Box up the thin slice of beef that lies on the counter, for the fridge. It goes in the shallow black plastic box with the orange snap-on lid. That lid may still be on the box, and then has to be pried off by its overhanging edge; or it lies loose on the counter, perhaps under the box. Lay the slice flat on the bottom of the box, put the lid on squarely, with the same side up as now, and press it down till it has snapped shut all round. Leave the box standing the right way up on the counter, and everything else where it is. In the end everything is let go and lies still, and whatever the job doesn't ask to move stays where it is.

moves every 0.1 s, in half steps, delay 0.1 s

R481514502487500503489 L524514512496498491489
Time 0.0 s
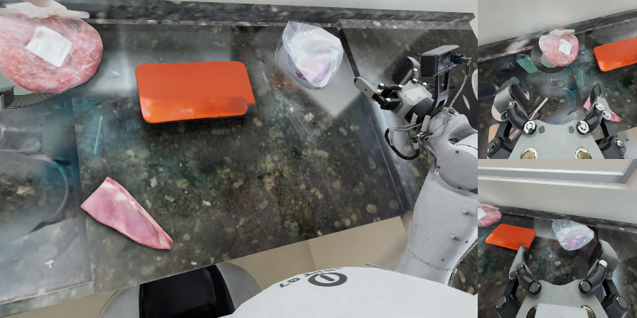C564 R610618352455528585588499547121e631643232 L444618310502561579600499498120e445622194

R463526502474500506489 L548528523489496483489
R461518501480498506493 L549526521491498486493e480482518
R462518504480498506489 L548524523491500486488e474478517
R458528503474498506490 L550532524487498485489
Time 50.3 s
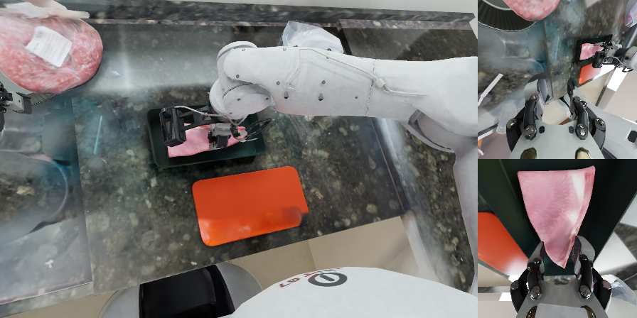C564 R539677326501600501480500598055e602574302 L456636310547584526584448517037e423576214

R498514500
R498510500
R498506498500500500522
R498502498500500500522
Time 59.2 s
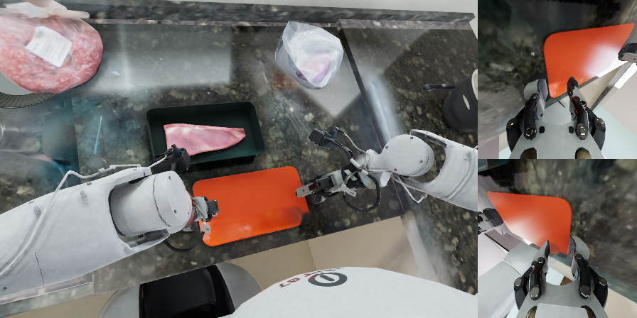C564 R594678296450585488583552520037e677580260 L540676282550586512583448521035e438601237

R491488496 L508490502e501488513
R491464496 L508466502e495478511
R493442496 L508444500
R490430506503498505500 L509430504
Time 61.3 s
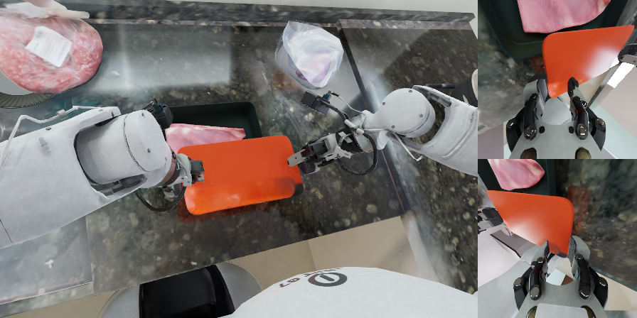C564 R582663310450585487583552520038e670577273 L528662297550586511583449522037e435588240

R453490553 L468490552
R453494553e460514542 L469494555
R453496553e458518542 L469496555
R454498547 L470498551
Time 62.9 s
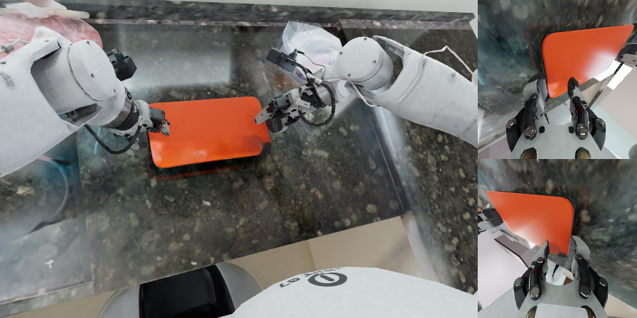C564 R565664333450586487583552520038e651580291 L510663319550586512583449522037e438585246

R491492502 L505494505
R492492500 L508494502
R492492500 L508494502
R492492500 L508494502
R492492500 L508494500
R494492501 L508496500
R494492501 L508496500
R493502503502496502500 L508504500500500498500
R495512503 L510514500
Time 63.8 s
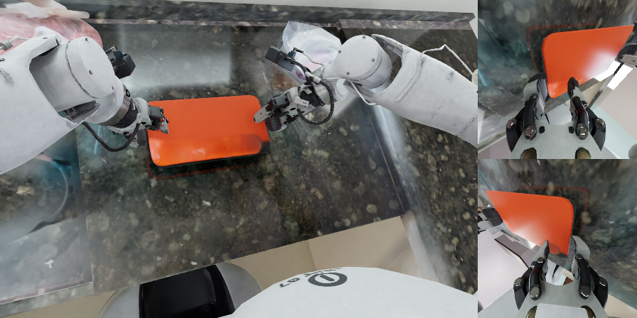C564 R564664334450585487583552521038e650580292 L510663320550586512583449522037e438585246

R498512500 L505514497
R502508498 L501510496
R507504504 L493506496
R515504505 L485508495
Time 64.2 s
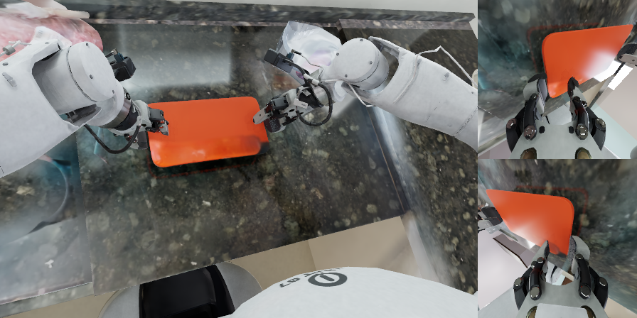C564 R565666334449585486582553522038e649581292 L510665320551585512583448521037e438586246

R513512505 L487516495
R509522504 L491524496
R503524503 L494526499
R502514502 L496518499
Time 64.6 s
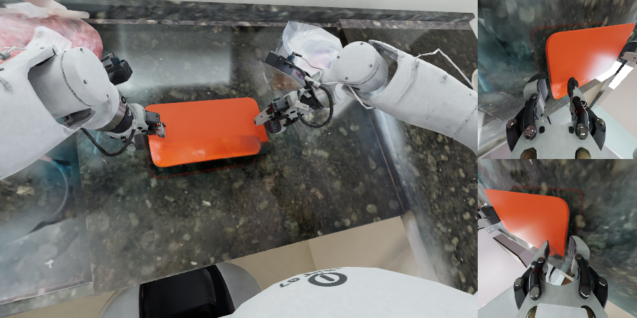C564 R566669334449585486582553522038e649582292 L509667319551585512582447521037e438587245

R502510502 L496514499
R501510504 L496514499
R502512502 L496514499
R503510503 L496514499
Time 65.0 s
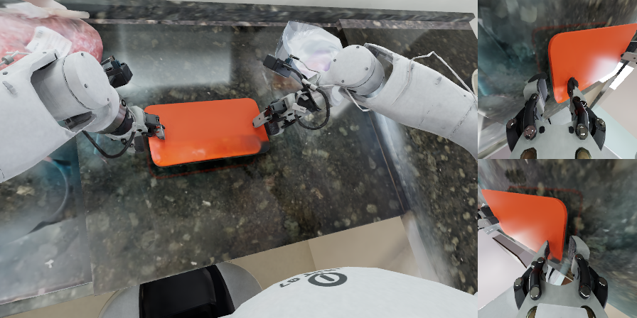C564 R566671334449585486582553522038e649583292 L509670319551585512582447521037e439588246

R503512503 L496514499
R503514503 L496516499
R503510503 L496514499
R502502502 L496508499
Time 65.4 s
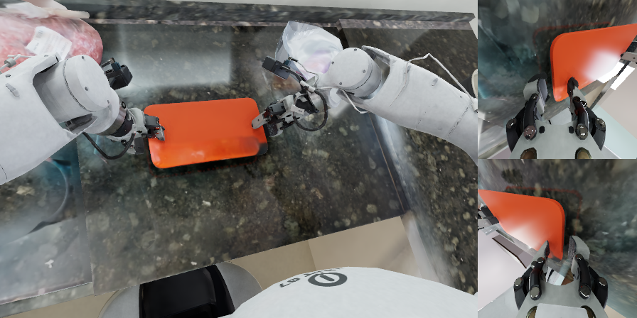C564 R566673334449585486582553522038e648584292 L509671319551585512582447521037e439589246

R502502502 L496506499
R502502502 L496506499
R502502502 L496504499
L497504497
L497504497
L496504499
R502506500 L496506499
R502508500 L497508497
R502510500 L497510497
R502512500 L497512497
R502512498 L497512497
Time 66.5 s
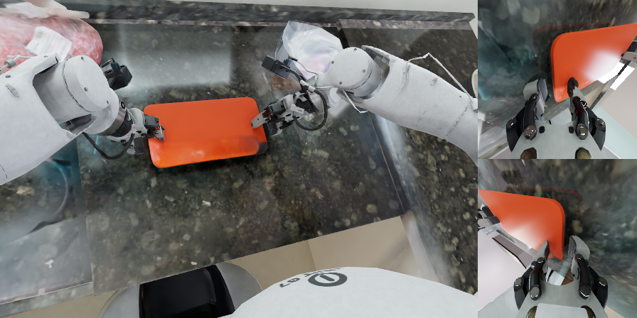C564 R566673335448585486581553522038e648584292 L509672319552585512582447521037e439589246

R505512497 L497510497
R505512497 L497510495
R503512497 L497510495
R503512497 L497510495
R505512497 L497510495
R505512495 L497510495
R505512495 L497510495
R517476498497502495500 L481476492
R531440501497502495500 L466442488497498503500
R543414508 L452416487
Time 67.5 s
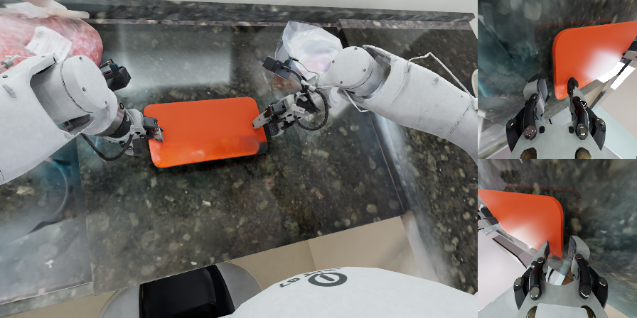C564 R568671334450585485583552521038e649583291 L507670318551585511583448522037e438587244

R546406513 L453408489
R554410508 L451414483
R554412508 L451416481
R531444507e526494477 L470446489e482488471
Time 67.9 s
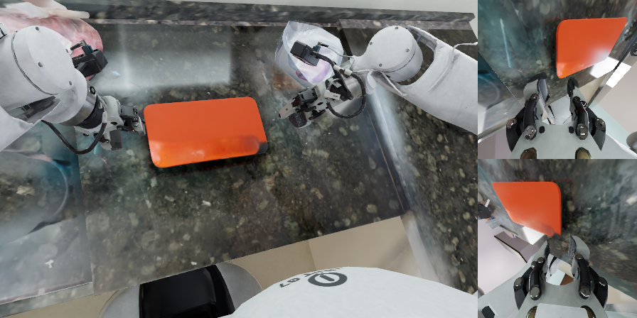C564 R578655334450586485583552521038e657577287 L497654314550586511583449522037e431580238

R509474506e510506490 L490476500e494502488
R498496500 L502494500
hold
hold
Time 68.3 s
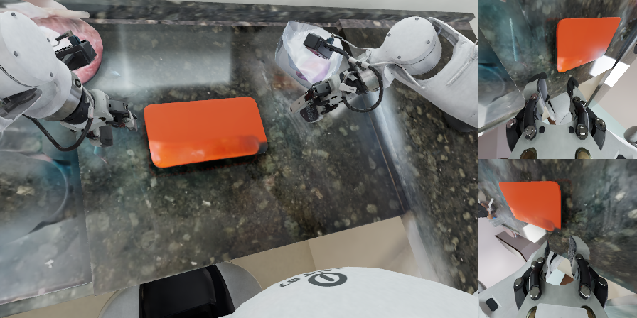C564 R580651335450585486583552521038e660576284 L495649313550586512583449522037e429578234

R502496500
hold
hold
hold
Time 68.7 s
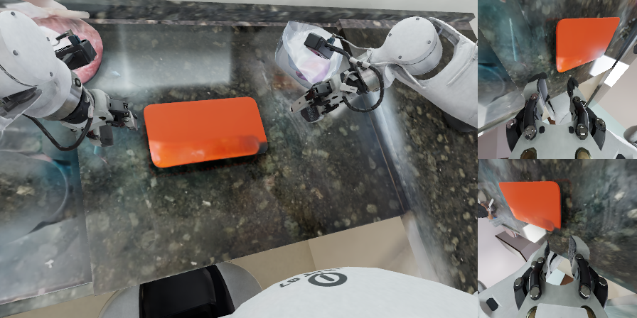C564 R581650335450585486583552521038e660576284 L495649313550586512583449522037e429578234

hold
hold
hold
hold
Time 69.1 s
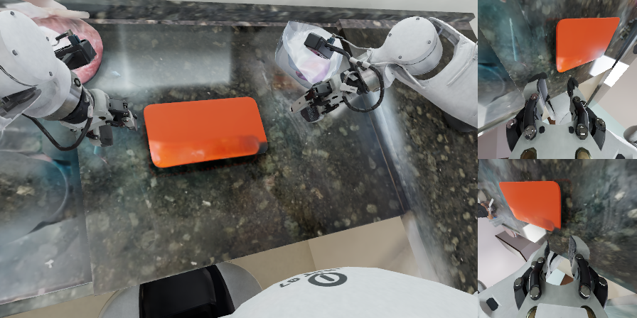C564 R581650335450585486583552521038e660576284 L495649313550586512583449522037e429578234

hold
hold
hold
hold
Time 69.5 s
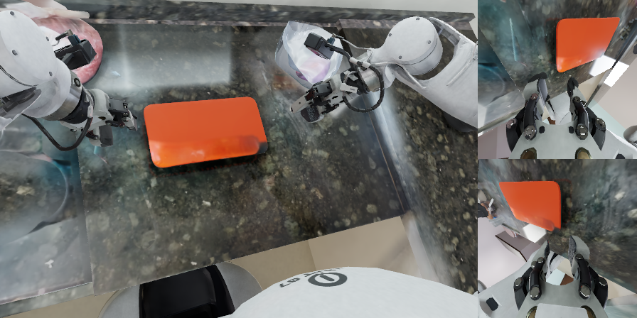C564 R581650335450585486583552521038e660576284 L495649313550586512583449522037e429578234

hold
hold
hold
hold
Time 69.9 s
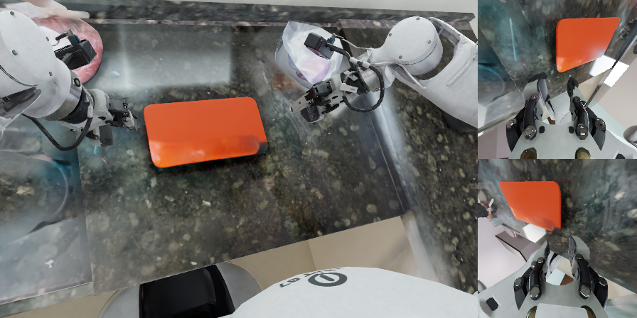C564 R581650335450585486583552521038e660576284 L495649313550586512583449522037e429578234

done
